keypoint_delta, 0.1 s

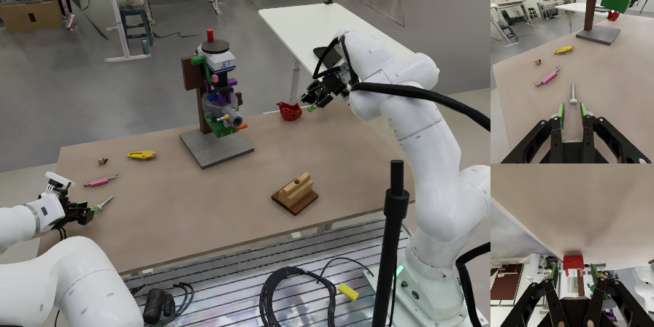R 250 782 1244, -69 71 -15, 21 -1 -98, 73. L -466 797 701, 32 59 74, 91 1 -41, 39. Camera 834, 0 66 75, 100 0 0

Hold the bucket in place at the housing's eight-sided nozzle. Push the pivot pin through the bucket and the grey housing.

R500500500499500505501500496 L502501501505500497497501501
